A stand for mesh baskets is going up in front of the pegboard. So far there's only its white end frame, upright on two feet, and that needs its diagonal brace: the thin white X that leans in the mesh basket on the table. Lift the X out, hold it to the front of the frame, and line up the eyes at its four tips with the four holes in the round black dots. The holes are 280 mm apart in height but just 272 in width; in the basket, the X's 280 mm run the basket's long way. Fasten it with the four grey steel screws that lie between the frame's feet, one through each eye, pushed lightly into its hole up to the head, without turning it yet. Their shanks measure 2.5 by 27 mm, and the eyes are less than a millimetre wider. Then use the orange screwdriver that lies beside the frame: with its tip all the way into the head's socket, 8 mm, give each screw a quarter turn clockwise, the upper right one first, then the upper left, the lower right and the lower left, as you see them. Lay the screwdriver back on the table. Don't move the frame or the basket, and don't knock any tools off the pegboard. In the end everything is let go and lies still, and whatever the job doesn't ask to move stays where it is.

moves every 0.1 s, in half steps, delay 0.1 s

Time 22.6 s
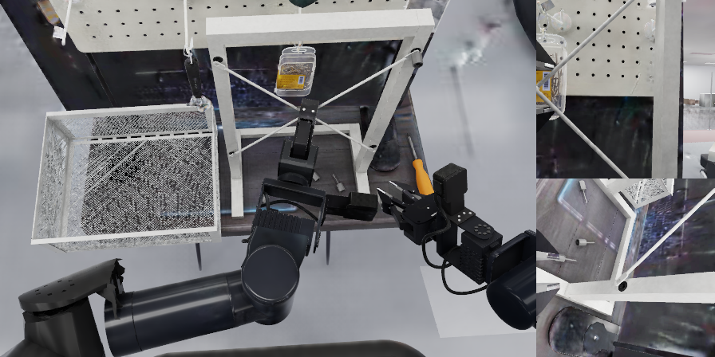C566 R556704333451553570584508553022e616631229 L518659353520501598500600499035e443644256

R441544513503488490500
R443540519503490490500
R444530529502494494500
R444524537 Le497492510
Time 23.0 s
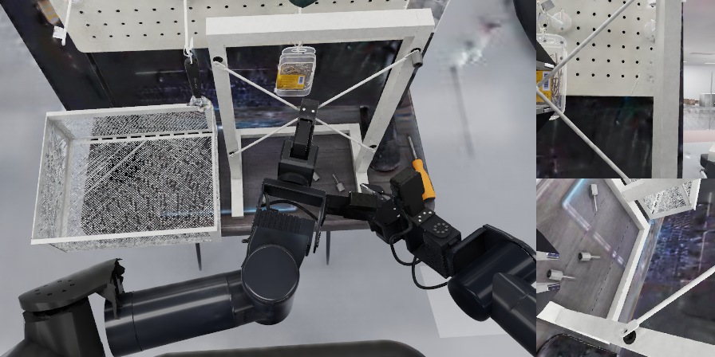C566 R543714337450555567580500560022e606638235 L518659353520501598500600499035e443644257

R448518539 Le497492510
R466512526
R477506523
R477508523
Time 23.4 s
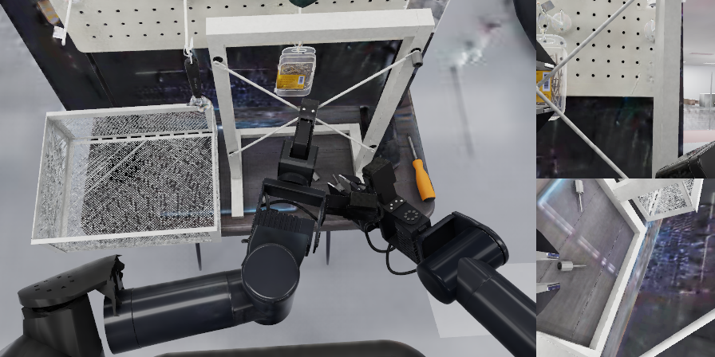C566 R536716343450554567580500560022e598642240 L518659353520501598500600499035e443643257

R473506523e467514514
R481506517
R487502515
R489502513
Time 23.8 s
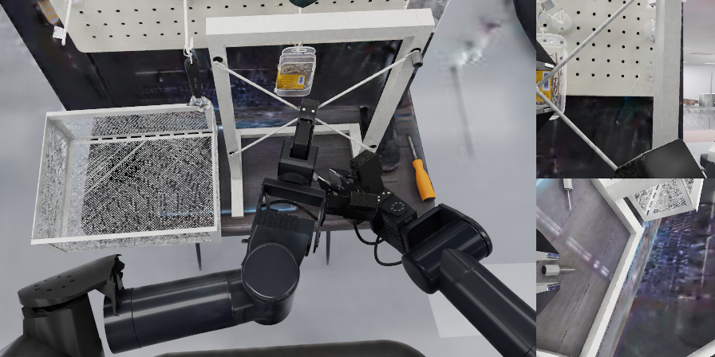C566 R531717347450554567580500560022e592644243 L518659353520501598500600499035e443643257

R487502511
R489504509
R489504509
R487502509
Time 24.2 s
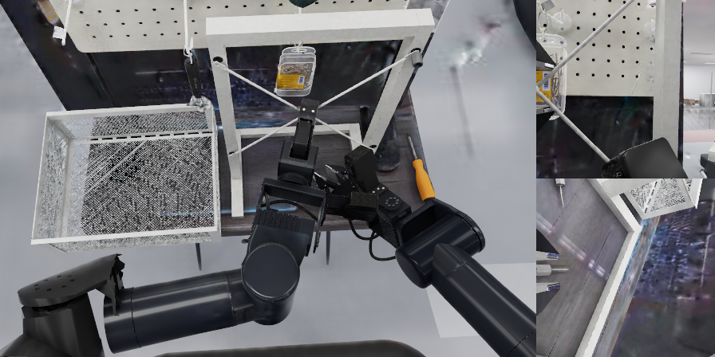C566 R529718349450555567580500560022e590645245 L518659353520501598500600499035e443643258

R492502506
R496502502
hold
hold
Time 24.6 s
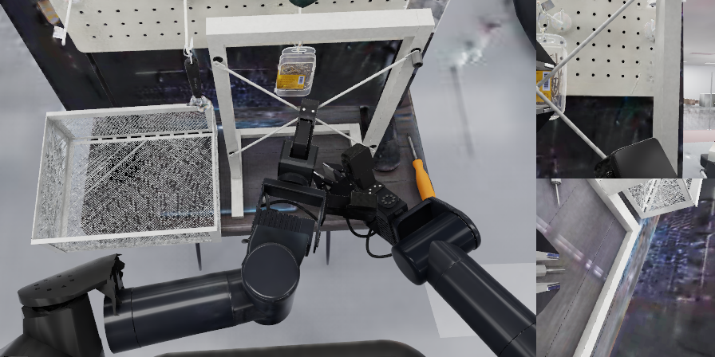C566 R528718350450555567580500560022e588645246 L518659353520501598500600499035e443643258

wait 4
R498512504
R494522508
R494526508498498500500
R498518506
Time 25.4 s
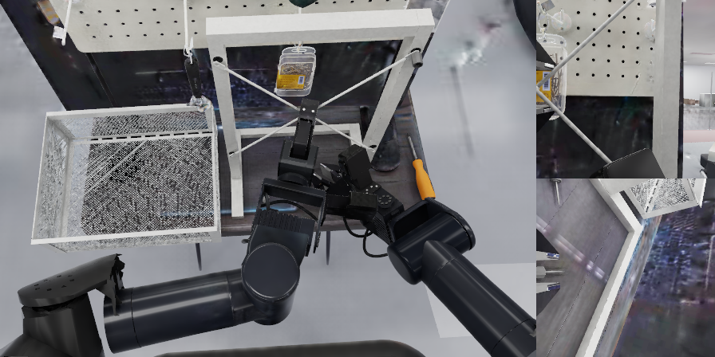C566 R527722351449555566579500561022e585645248 L518659353520501598500600499035e443643258

R502514506
R498514504
R498514502
R500512502
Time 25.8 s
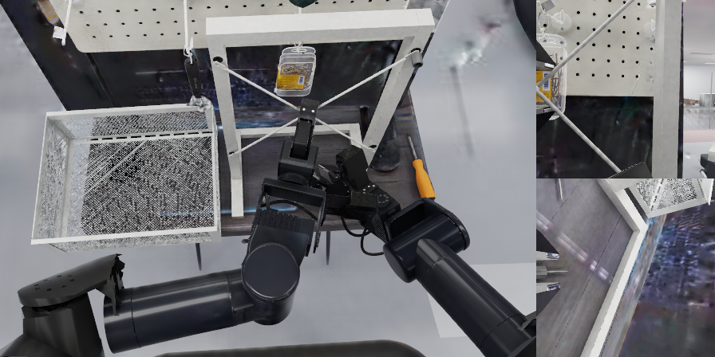C566 R526724352449555566579500561022e582646249 L518659353520501598500600499035e443643258

R500512502
R500512502
R500508500
hold
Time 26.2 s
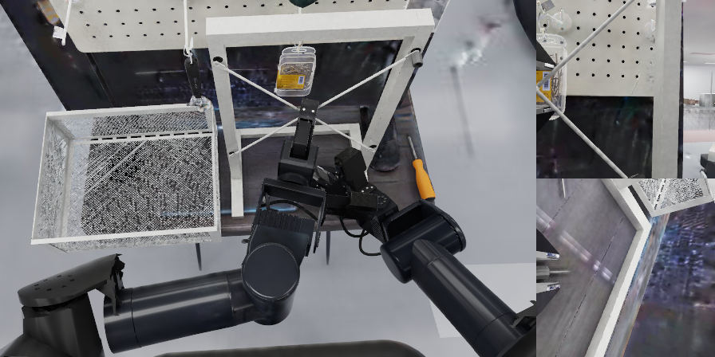C566 R526726352449555566579500561022e580646250 L518659353520501598500600499035e443643258

R500500500500500500478
R500500500500500500478
R500500500500500500488
R500500500500500500488
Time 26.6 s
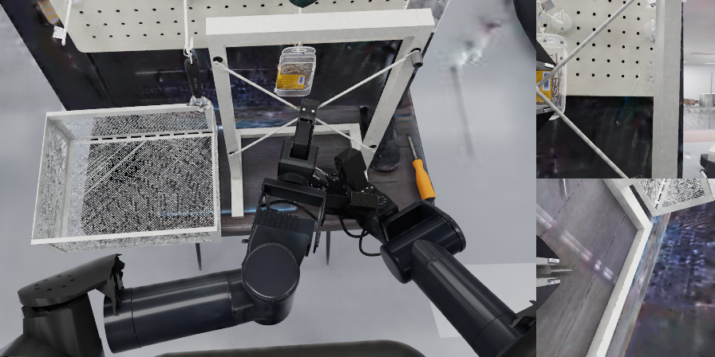C566 R526726352449555566579500561013e581646250 L518659353520501598500600499035e443643258

R500500500500500500488
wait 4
R515476485500500502490
R528450470500502504490
R547458457498504506490
R545474448495504510490
R551484447495506510490
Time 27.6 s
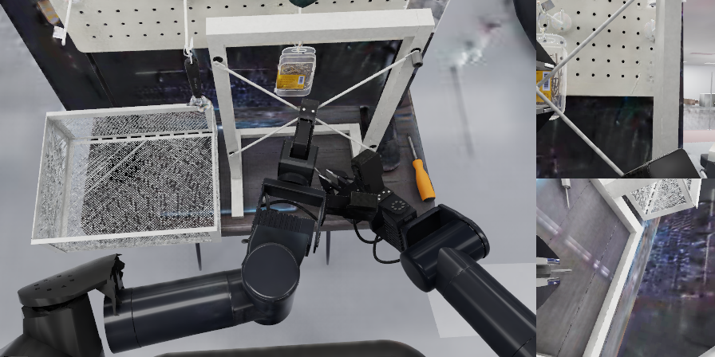C566 R533718344447553566580505559013e593644242 L518659353520501598500600499035e443643258

R534490464498504504490
R538482472496504506490
R546468471493506514490
R562468465493508514490
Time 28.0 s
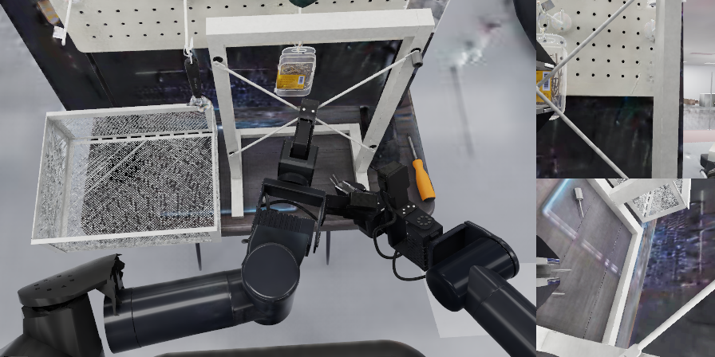C566 R542713338446552567582513556013e602642234 L518659353520501598500600499035e443643258

R533484476498504508490
R545466486495508516490
R567436490488514527490
R584420495488516527490
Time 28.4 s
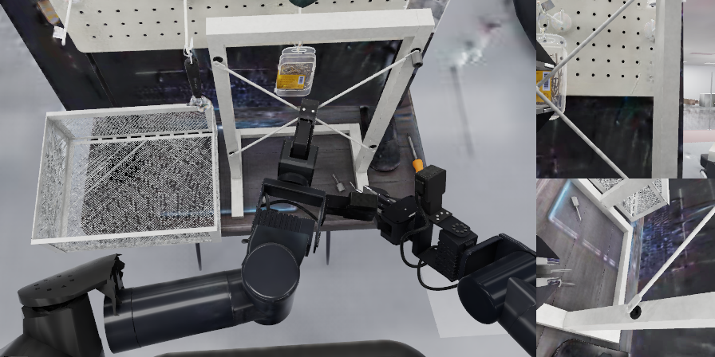C566 R552705334444548568583528549013e610636228 L518659353520501598500600499035e443643258

R571418492488516529490e546460461
R555412491488516531490e540460462
R542402494488516531490
R522392497488514529490
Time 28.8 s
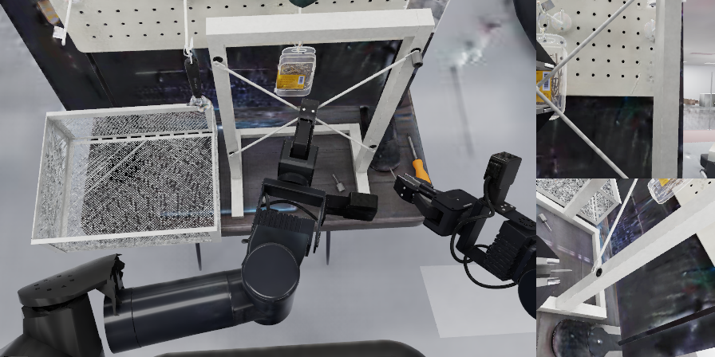C566 R564686333442540571578552535013e620627221 L518659353520501598500600499035e443643258

R506390496488514527490
R498388496490514528490
R496388496490514528490
R494390498488514527490
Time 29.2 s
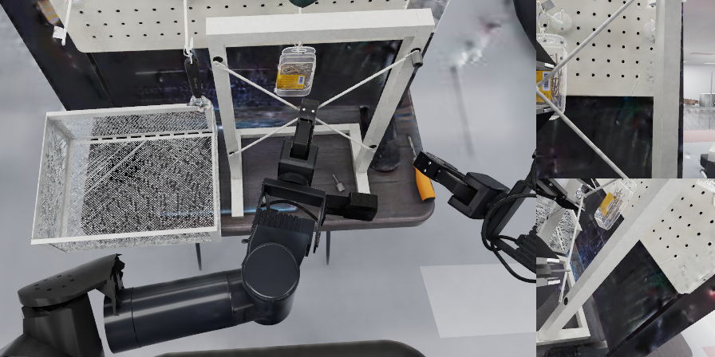C566 R564663333442533574568571521013e626618217 L518659353520501598500600499035e443643258

R492388498488512527490
R478394497490512528490e497504478
R468400498490514530490e485526481
R444408497493510524490
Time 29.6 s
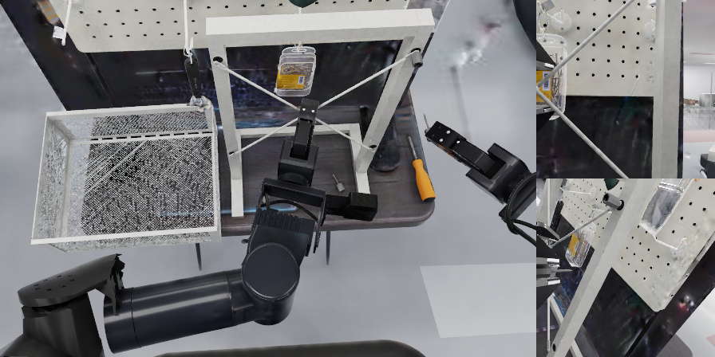C566 R560641333443528577552585507013e627616215 L518659353520501598500600499035e443643258

R428412500497506512490
R422432500499502510490
R426452498500502508490
R430464498498502508490
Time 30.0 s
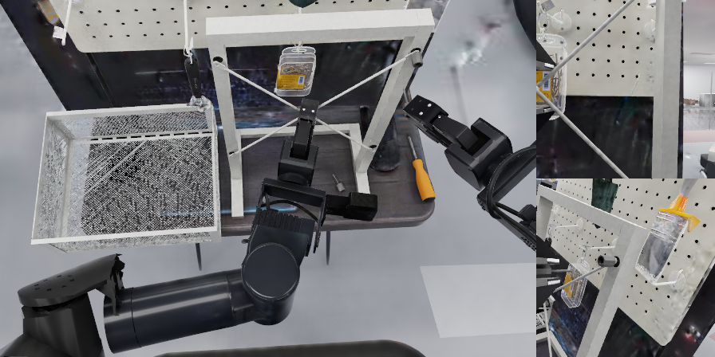C566 R547628333445526580546589502013e624622218 L518659353520501598500600499035e443643258

R452474497
R452480497500500504490
R440480499498502504490
R422474496500500508490
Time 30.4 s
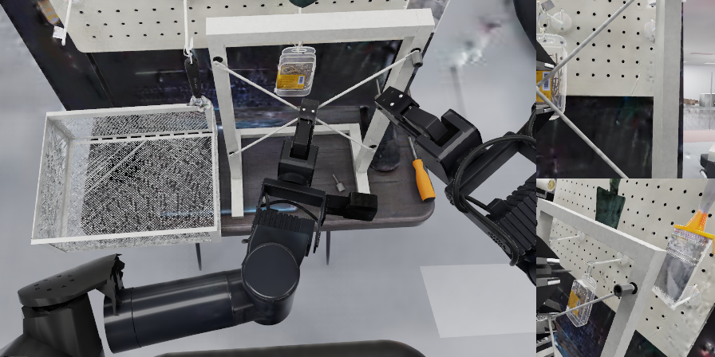C566 R536624333446526580543590500013e619628224 L518659353520501598500600499035e443643258

R450480497
R448488495
R438492497
R422490492
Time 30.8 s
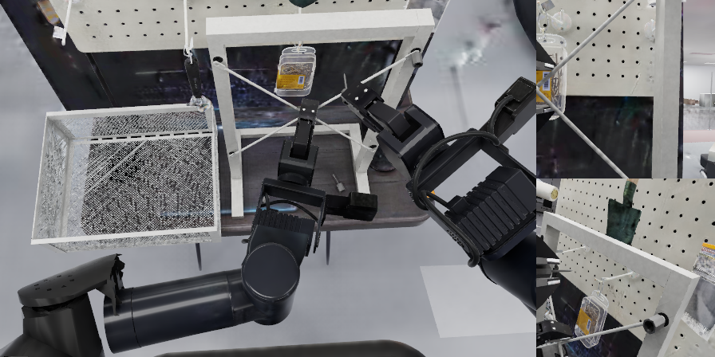C566 R524622333446524581541591500013e611635230 L518659353520501598500600499035e443643258

R450490493
R450496493
R438500495
R422502492
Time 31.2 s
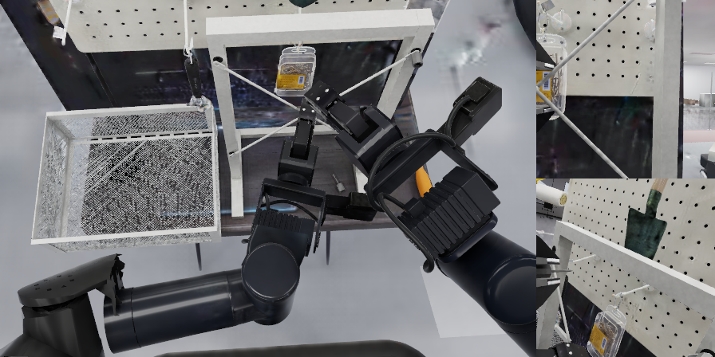C566 R512621332446524580541591501013e602641235 L518659353520501598500600499035e443643258

R450500495
R450500495
R440502497
R430502492
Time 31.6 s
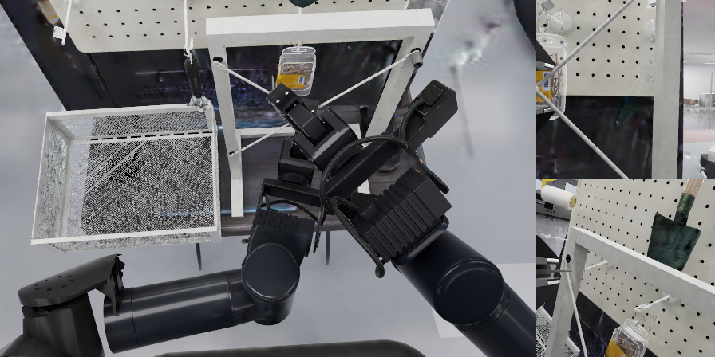C566 R502621331446524581541591501013e593646238 L518659353520501598500600499035e443643258

R450502493
R464506504e461512508
R469510514
R473512515
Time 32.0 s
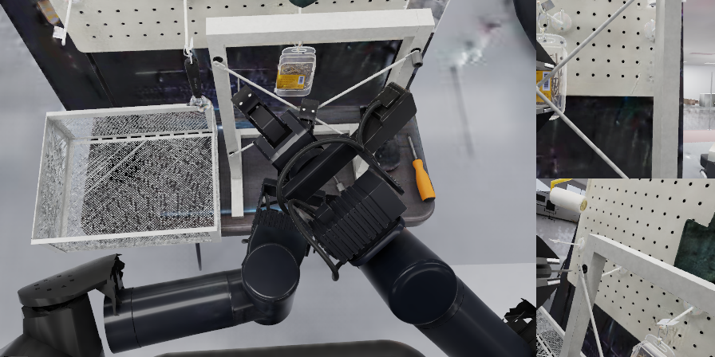C566 R492622332445524580541591501013e583649241 L518659353520501598500600499035e443643258

R477508511
R481506509
R486504507
R488504507
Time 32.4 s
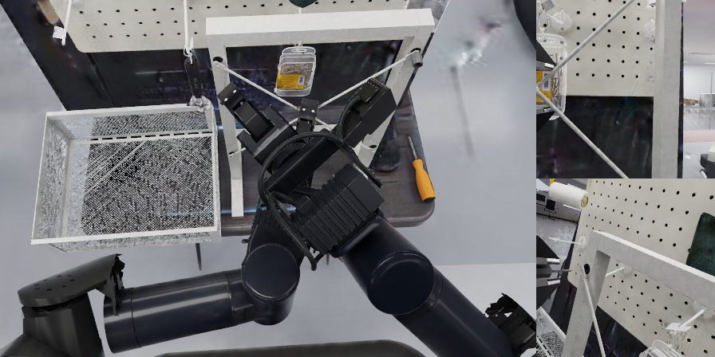C566 R488623334445524580541591501013e579650243 L518659353520501598500600499035e443643258

R488504505
R492502504e505492514
R496500506e511490517
R499500510
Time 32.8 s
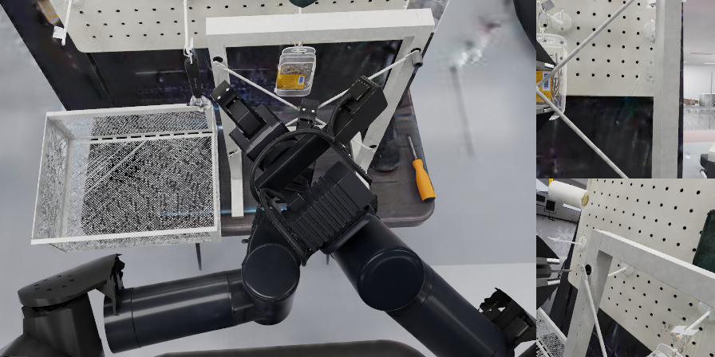C566 R486624335445524580540592500013e578649245 L518659353520501598500600499035e443643258

R500500506
hold
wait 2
R500500506
R499500510
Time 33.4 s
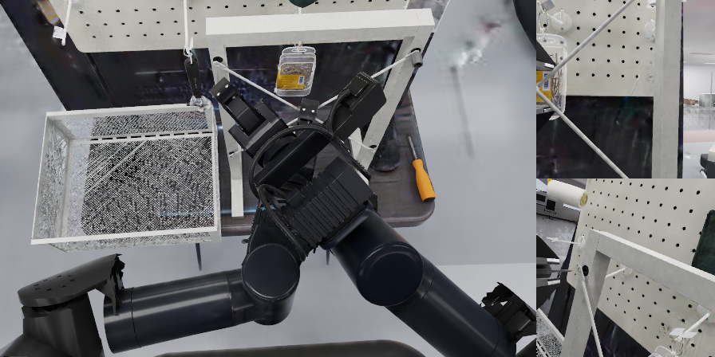C566 R486624336445524580541591501013e579648246 L518659353520501598500600499035e443643258

R499498512
R497498510
R499498510
R500498508e507492514
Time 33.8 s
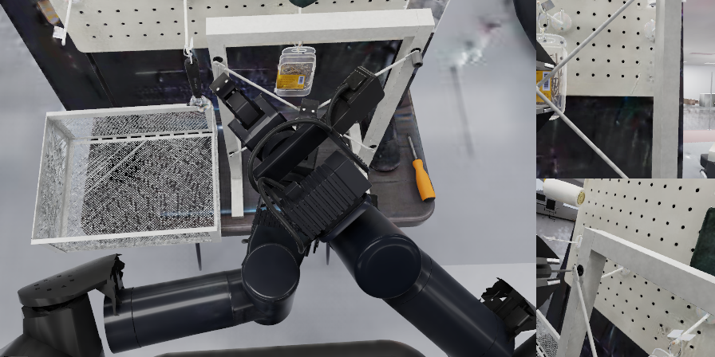C566 R486624338445524580541591501013e578648248 L518659353520501598500600499035e443643258

R500498508e509490515
R500500508
R500500504
hold
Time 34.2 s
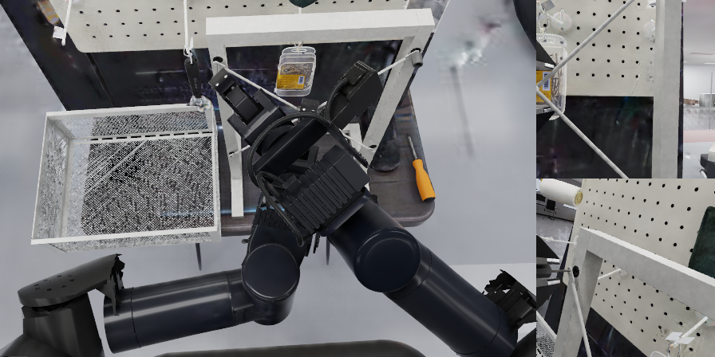C566 R486624339445524580541591501013e579647250 L518659353520501598500600499035e443643258

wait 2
R502500504
R502500506 L502500500
R502500508
R502500506
R502500508
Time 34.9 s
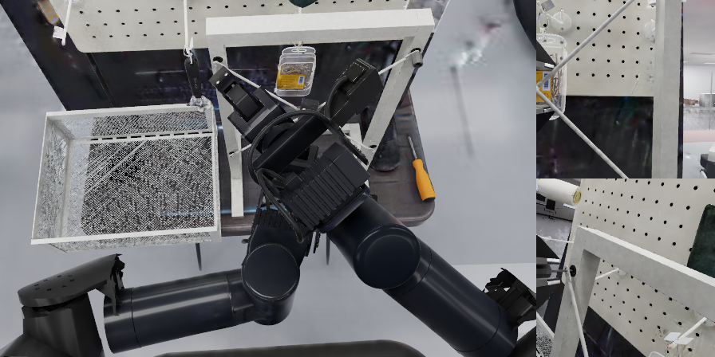C566 R486624340445524580541591501013e579646250 L518659353520501598500600499035e443643258

R502500508
R502498506
hold
hold
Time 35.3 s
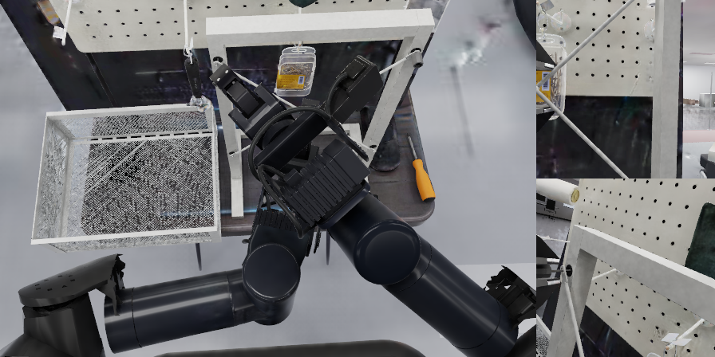C566 R486624341445524580541591501013e579646251 L518659353520501598500600499035e443643258

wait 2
R500500506
R499500512
R499500510
R499500510
R499500512
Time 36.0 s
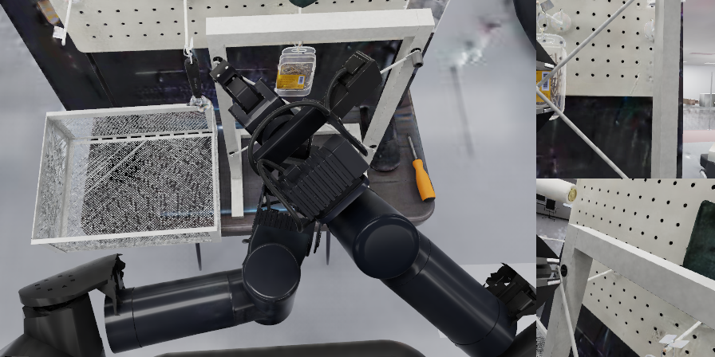C566 R486624343445524580541591501013e579646252 L518659353520501598500600499035e443643258

R499500510
R500500506
R500500504e507492510
R500500504e509490513
